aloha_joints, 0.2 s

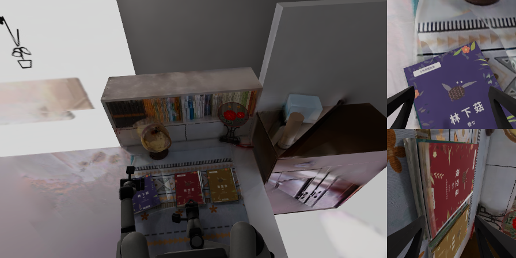R joints 1 34 -69 -121 -83 67 -23, 385 -11 79, 87 5 -50, 50 2 87, 60. L joints 0 16 12 -115 -3 70 -27, 544 313 109, 66 -7 -75, -8 -100 2, 90. Camera -113 -13 1204, 70 -4 -71, -8 -100 -3
[-0.003, 0.272, 0.216, -2.004, -0.059, 1.217, -0.475, 1.00, 0.021, 0.589, -1.206, -2.117, -1.445, 1.167, -0.405, 0.67]

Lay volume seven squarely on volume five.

[-0.003, 0.272, 0.216, -2.004, -0.059, 1.217, -0.475, 0.99, 0.050, 0.524, -1.228, -2.046, -1.470, 1.151, -0.356, 0.67]
